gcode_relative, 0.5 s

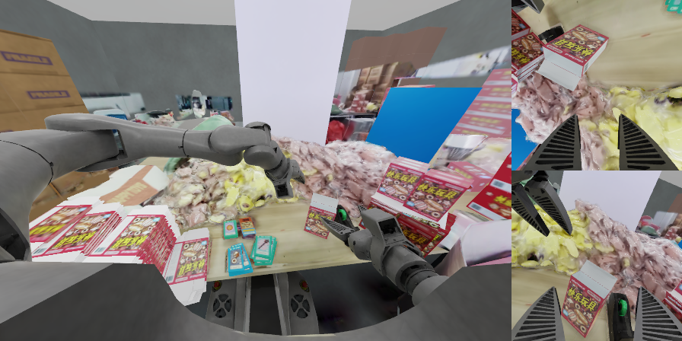R 117 -263 224, 94 -1 -33, 9 -95 30, 119. L 261 -133 252, 56 -46 -69, 22 88 -42, 61. Base. Camera -241 25 599, 87 0 -50, 0 -100 0

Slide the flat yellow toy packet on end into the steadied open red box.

T1 G91 G1 X0.0 Y0.0 Z0.0 A0.0 B0.0 C0.0 S118.8
T2 G91 G1 X0.0 Y0.0 Z0.0 A0.0 B0.0 C0.0 S60.5
M100 (base) 15.1 20.1 -1.8
